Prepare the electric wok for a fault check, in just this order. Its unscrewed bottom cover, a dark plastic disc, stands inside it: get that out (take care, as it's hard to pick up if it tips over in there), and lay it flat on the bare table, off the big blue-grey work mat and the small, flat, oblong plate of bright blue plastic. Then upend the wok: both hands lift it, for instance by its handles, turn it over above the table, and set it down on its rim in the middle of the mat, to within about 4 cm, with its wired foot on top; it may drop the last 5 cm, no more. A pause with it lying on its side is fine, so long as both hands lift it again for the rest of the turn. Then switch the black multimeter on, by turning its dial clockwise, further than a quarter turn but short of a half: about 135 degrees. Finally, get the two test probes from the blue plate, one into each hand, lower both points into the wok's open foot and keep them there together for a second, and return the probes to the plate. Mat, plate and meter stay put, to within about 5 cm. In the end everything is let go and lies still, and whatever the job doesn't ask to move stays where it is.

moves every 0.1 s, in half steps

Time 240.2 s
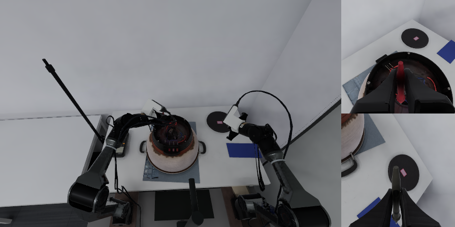C549 R571658366485570570557448564009 L490646370562554557572489432010

R418414533528496542492
R419416531526498541492
R414416531523498543492
R408420531519496544492
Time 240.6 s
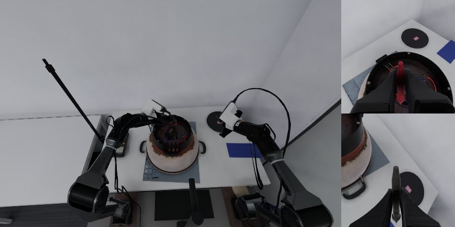C549 R561652367474564573562453563009 L490646370562554557572489432010

R411424531518496543492
R409434532513496544492
R405440533509496545492 L500502500
R406442532506496545492
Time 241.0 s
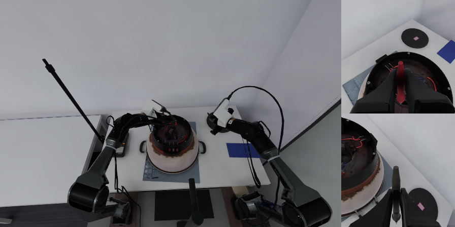C549 R546647368459558571566465567009 L490646370562554557572489432010

R404446529505496546492 L500508500
R400448527502496546492 L500514500
R404452526501498544492 L500514500
R404458526498500544492 L502510499
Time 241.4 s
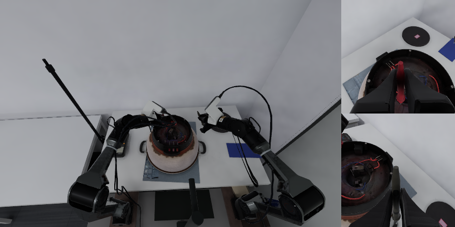C549 R532646368448555565567480571009 L489648370561555557572490432010

R402462523493500545492 L502506499499500498492
R407464523494500542492 L502504499
R407472521491502542492
R409480519489504540492 L502502499
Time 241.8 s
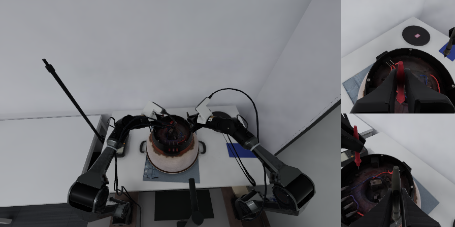C549 R519649368439555557567497574009 L489649370561555557572490432010

R427476519493506535492
R446484520497506531492 L503510500
R461488522502508527492 L503516500
R471486522507508523492 L503516500
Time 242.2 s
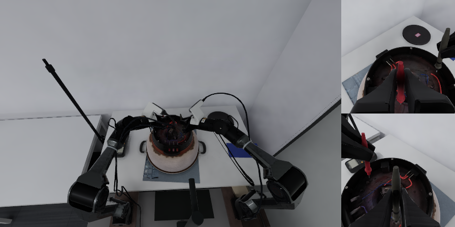C549 R511653368434553553566508575009 L489651371561555557572490432010

R481494521507508518492 L503520497
R488494520507508515492 L503522497
R491492521507508515492 L503524497
R491488521507508515492 L503518497
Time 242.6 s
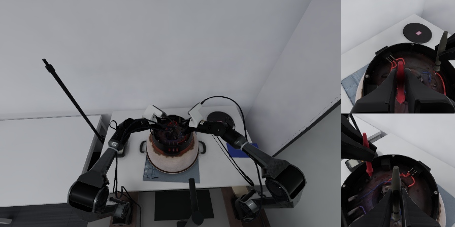C549 R510658367433553552566509575009 L489655371561555557573490432010

R493482519509508514492 L503512497
R494480521509510514492 L505512496
R494484521509510514492 L505514496
R494486521506510513492 L505516496
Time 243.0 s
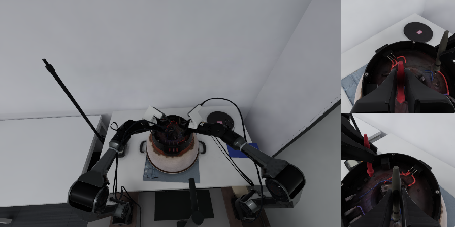C549 R510660368432552553565509575009 L489658371561555557573490432010

R494486518506508513492 L505514496
R496480519505508512492 L505508496
R496476519506510510492 L506504495
R497474521506510510492 L506502495
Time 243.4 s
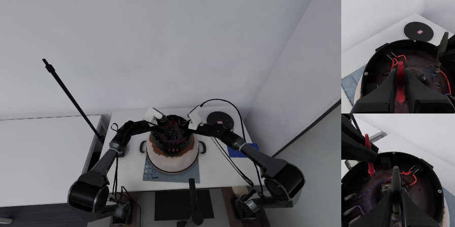C549 R509661368432551553565509575009 L489659371561555558573490432010

R498472520506510510492 L506502495
R497474518506510510492 L506502495
R497474518505510512492 L506502495
R497478515505508509492 L506502495
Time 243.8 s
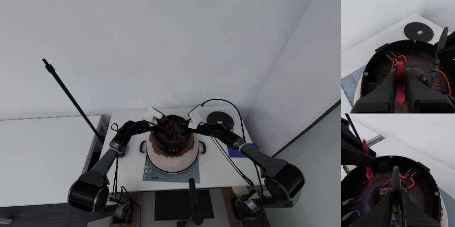C549 R509660369432548555567510573009 L489659371561554558573490432010

R498484510502504506492 L505502493
R497488505 L503502495
R497490503 L503502495
R498492501 L502502496
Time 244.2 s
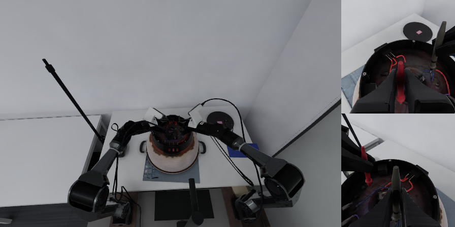C549 R509658370432547557568511573009 L490659371561555557573489432010

R500496500
hold
hold
hold
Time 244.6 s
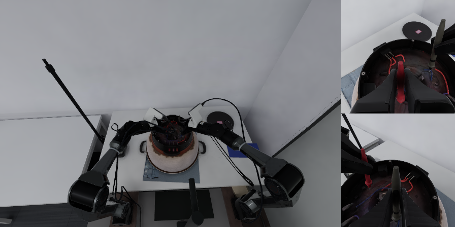C549 R509658370432547557568511572009 L490659370562555556572489432010

hold
hold
hold
hold
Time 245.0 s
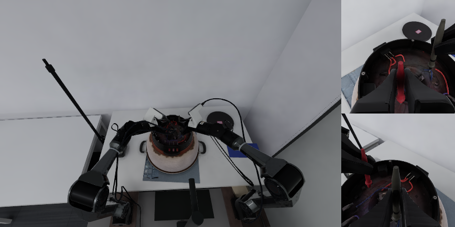C549 R509658370432547557568511572009 L490659370562555556572489432010

hold
hold
hold
hold
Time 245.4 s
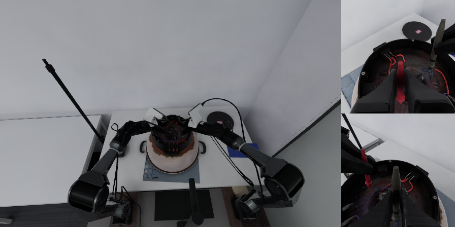C549 R509658370432547557568511572009 L490659370562555556572489432010

hold
R500482500 L500482500
R500464500 L500464500
R507442499502500499492 L500440500
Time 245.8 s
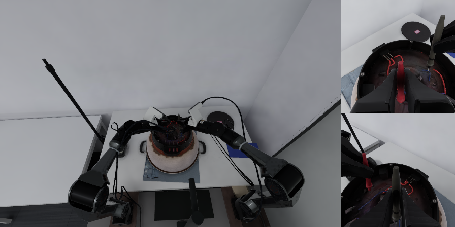C549 R508655370432546557568511573009 L490657370562555555572488431010

R514430498505500496492 L498426501
R541432499512504490492 L496438501
R565438503518506485492 L496454501
R562456505517508486492 L495470504
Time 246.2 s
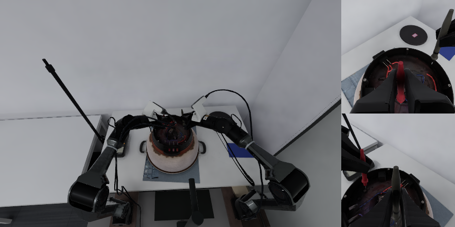C549 R514645370434547559568503573009 L490649369563556555571488431010

R570468509520508483492 L495480507
R579476510522510479492 L495484507504496499492
R586480512523510478492 L494486508504496499492
R590492508521512475492 L494488508506496500492
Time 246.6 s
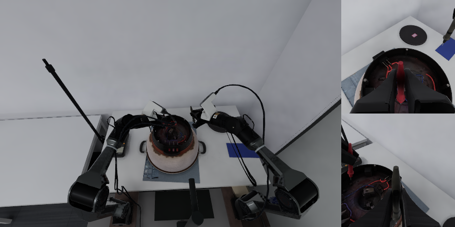C549 R526640370441547566570488571009 L490648369562556554571488431010

R593502508520512470492 L495488510504496499492
R590508508517512470492 L496488508504496499492
R593514508515512469492 L501488504500496497492
R593520508513512468492 L505490503499498496492
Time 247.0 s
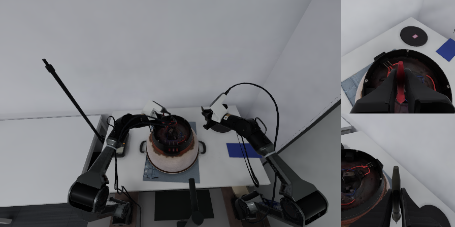C549 R540639370452549573570471565009 L490647370562555555572488432010

R590524508510512468492 L510492499498500494492
R590530508506512466492 L520492496492504491492
R590536508504514465492 L529492491486506486492
R587540507503514466492 L535494489483506483492
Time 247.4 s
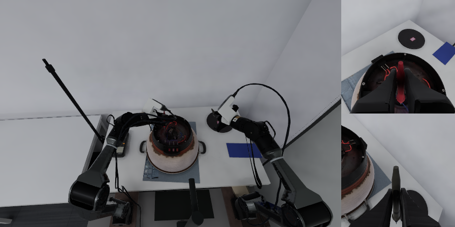C549 R554642370465553577567457560009 L492645370565554554571483432010

R585546507499512467492 L540496485480508483492
R585552507494510465492 L542494485479508481492
R582554507494510465492 L541494484479508481492
R580560505490508464492 L543492482479508481492
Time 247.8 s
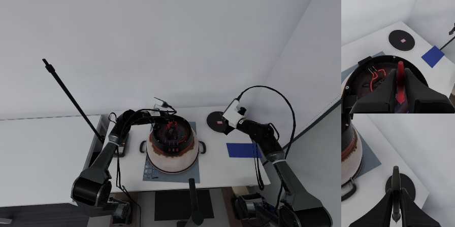C549 R566649369478560577562447558009 L497644369570553548568470433010

R580564505486508465492 L544492481478510480492
R575562505486506468492 L541492481480510480492
R572570505483504467492 L543492480479510478492
R572580508477504467492 L546490477479510478492
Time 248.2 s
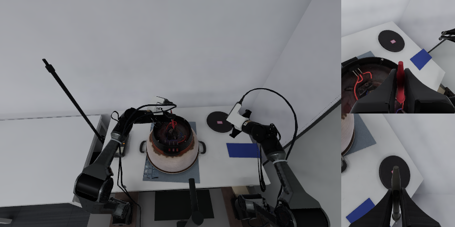C549 R577655368490567574554441561009 L502642367576550541563457435010

R566580507477502470492 L543490477479510481492
R565586505473500471492 L543488477478512480492
R566590504470500470492 L545488475478512480492
R557582502471498472492 L540488476480512480492
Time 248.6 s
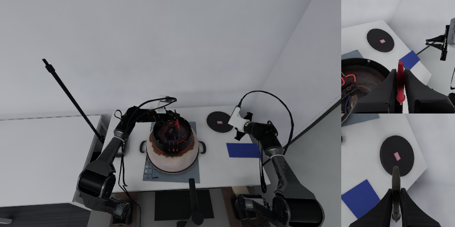C549 R586665369500576565545442568009 L507641366582546535557446438010

R558588501468496472492 L535490476483510483492
R558592498466494472492 L530490477484510484492
R550584497469494476492 L526492478487510488492
R550588494465492477492 L522492479491508492492
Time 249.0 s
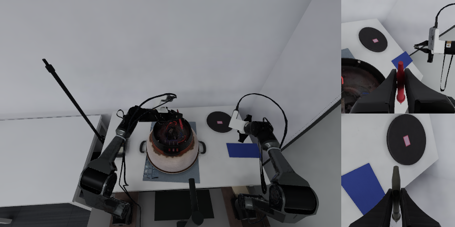C549 R593675369507583555536447577009 L510640366584543532553440441010

R552592493461490475492 L517494480494508492492
R546580493466492479492 L514494480495508494492
R546578493466490479492 L511496483496508495492
R549582493464486478492 L511496483496508495492
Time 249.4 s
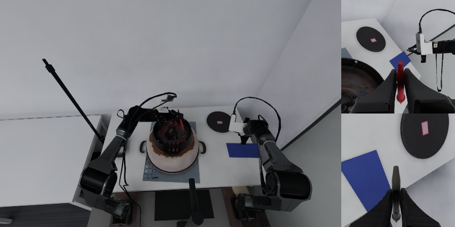C549 R598686369512590542527457586009 L511640365585543530552438441010

R540570492466488482492 L510498484497506497492
R542574488463486481492 L507500489
R544580487459484480492 L503500495
R537566485467486483492
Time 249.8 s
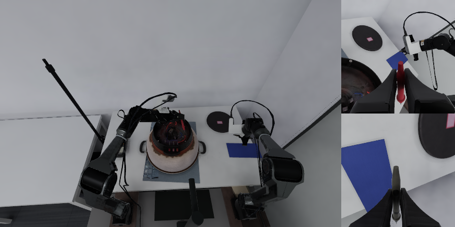C549 R603697370516595528518469593009 L512639364586542528550437441010

R537572482463484484492
R540576482459480482492
R536564480466484484492
R535562476466484484492
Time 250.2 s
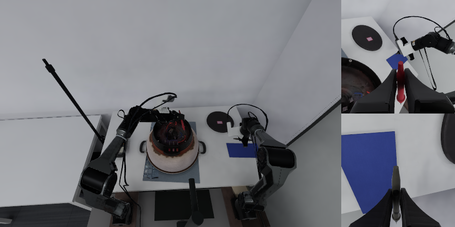C549 R606706371519597517508482598009 L512639363586542528550437440010

R532556476467486486492
R532556476467484486492
R526542472473488489492
R522536471477490491492
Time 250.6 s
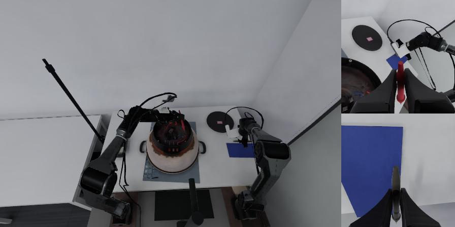C549 R608714372521597509501490600009 L512639363586542528550437440010

R522532471479494491492
R522530471481494490492
R521528472482494491492
R519522473485494492492
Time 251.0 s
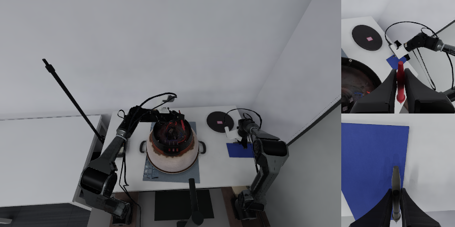C549 R609717371522597506499494600009 L512639363586542528550437441010

R519522473485496492492
R518524472485496492492
R517524470485498492492
R517518470486498493492
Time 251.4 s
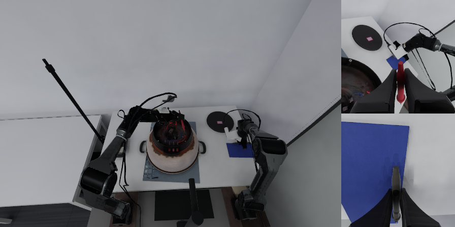C549 R609719372522597506498494600009 L512639363586542528550437441010

R515514469486498493492
R514512467486498493492
R516512466486498493492
R516512466486498493492
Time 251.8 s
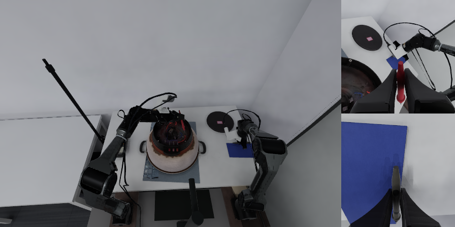C549 R609720372523597506498494600009 L512639363586542528550437441010

R514512464486498493492
R513510468488498495492
R509506479490500495492
R506502485493500498492
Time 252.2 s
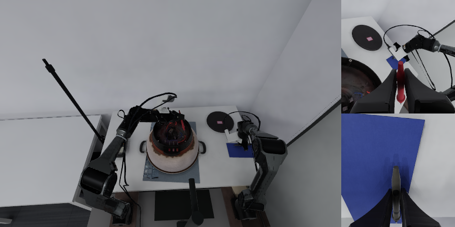C549 R611721369525597503496497600009 L512639363586542528550437441010

R502502490
R500502494
hold
hold
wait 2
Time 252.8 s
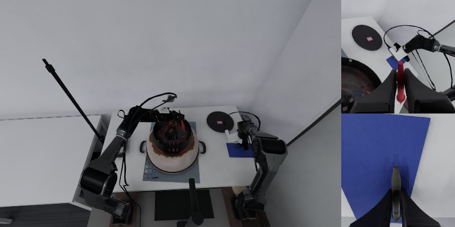C549 R611721368525597502497499600009 L512639363586542528550437441010

R500500500500500500522
R500500500500500500522
R500500500500500500516
hold
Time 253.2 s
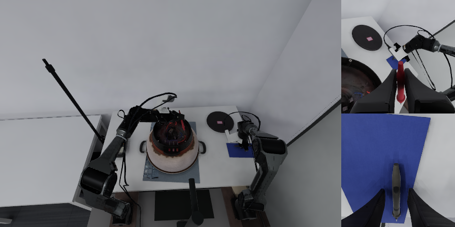C549 R611721368525597502497499600029 L512639363586542528550437441010

hold
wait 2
R497490500
R494480500
R486458499505504503500
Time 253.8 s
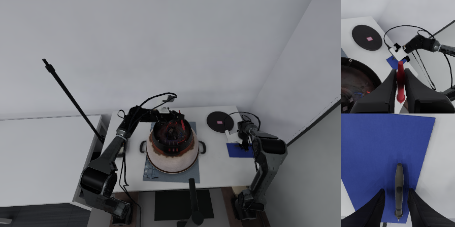C549 R611721367525597500497501600030 L512639363586542528550437441010

R477436501511508507500
R466420503520518512500
R457416502527524516500
R452414502531528521500
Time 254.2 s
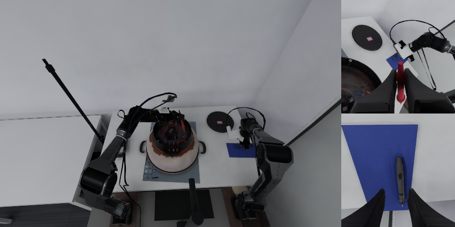C549 R607709366520598507507492599030 L512639363586542528550437441010

R448418497531530524500
R445422494530532527500
R445424494532532528500
R444422495531530531500
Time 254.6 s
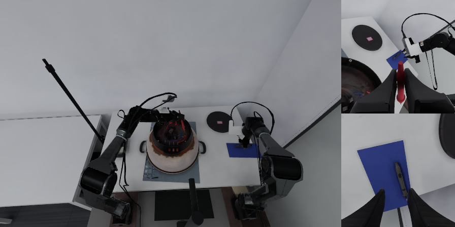C549 R600696364510598518525480595030 L512639363586542528550437441010

R443422498533530533500
R440422501531528534500
R438420500532528535500
R435420500531526540500
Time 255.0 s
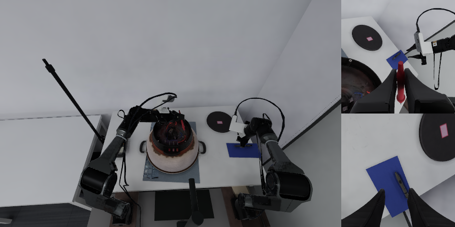C549 R593685361500595530539472588030 L512639363586542528550437441010

R432418503530524542500
R424418504530522545500
R421416506529522546500
R416414506526518549500
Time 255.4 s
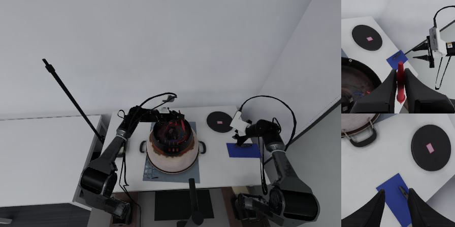C549 R582672358485588544557471577030 L512639363586542528550437441010

R410412508525514552500
R401410510522510554500
R397406511519508557500
R393406512515504558500
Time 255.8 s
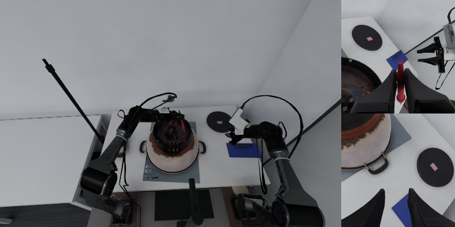C549 R569661356467580551566481573030 L512639363586542528550437441010

R390408512511502559500
R391416513505500559500
R395422512501498557500
R415434514500498547500
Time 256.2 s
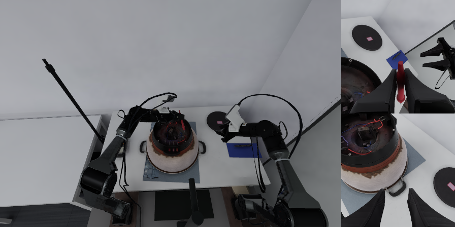C549 R554652354449570549567497574030 L512639363586542528550437441010

R414440515496496545500
R406444519490494547500
R420452520491496542500
R415454520486496543500
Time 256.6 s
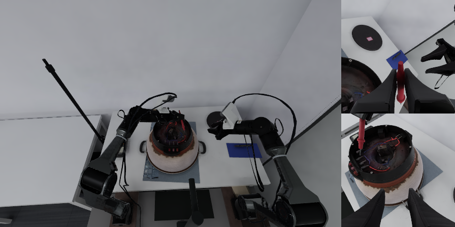C549 R544648353437565542563511577030 L512639363586542528550437441010

R410454518485494544500
R422456519487496540500
R428458517485496539500
R433460517486496536500
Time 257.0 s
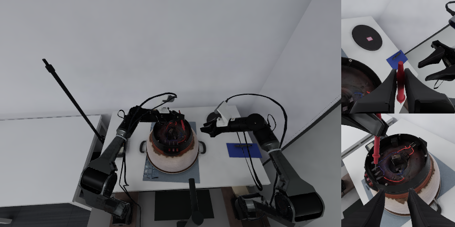C549 R535646353428560534557525578030 L512639363586542528550437441010

R435462516484498534500
R439462515486498533500
R449462514490500529500
R453464516492500528500
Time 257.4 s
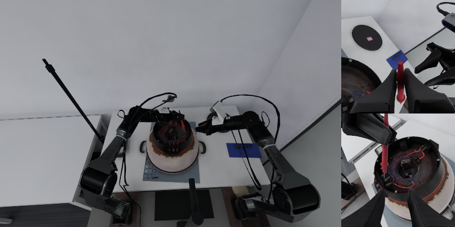C549 R529646353423557527553535577030 L512639363586542528550437441010

R456464516492500525500
R458464515492500525500
R456462513491502526500
R458462512491500526500
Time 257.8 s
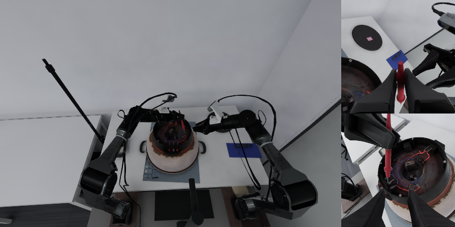C549 R526646353421556524551539577030 L512639363586542528550437441010

R461462512492502525500
R466464513495502522500
R471464512498502523500
R475464513500504521500
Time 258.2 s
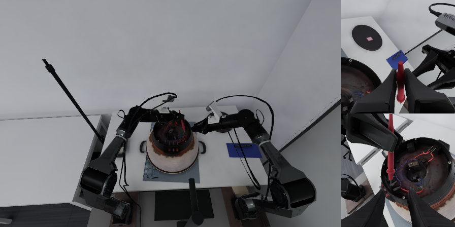C549 R524646353419555522550542576030 L512639363586542528550437441010

R475464513500504521500
R476466515500504518500
R476466515500504518500
R480468514500504516500
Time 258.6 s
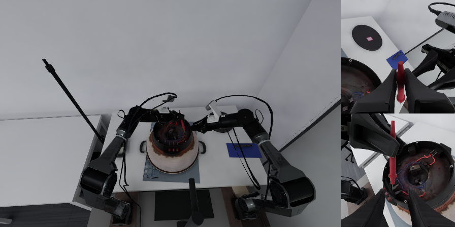C549 R523644354418552522548544576030 L512639363586542528550437441010

R486474509499504514500
R490482503498502510500
R496490501
R497496500
